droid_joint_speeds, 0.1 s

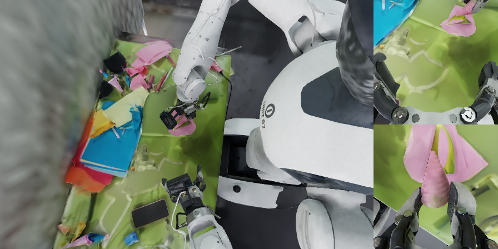R joints 20 -60 -38 -107 24 21 44, 345 -78 63, 1 19 -98, 70 -70 -13, 37. L joints 92 1 -65 -130 30 -12 0, 328 170 179, 45 -74 -50, -85 -52 0, 119. Camera 304 177 869, 4 -26 -97, -99 -14 0

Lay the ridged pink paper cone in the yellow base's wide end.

[-0.09, -0.02, -0.02, 0.05, -0.04, 0.00, -0.06, 0.73, 0.00, 0.00, 0.00, 0.00, 0.00, 0.00, 0.00, 0.00]
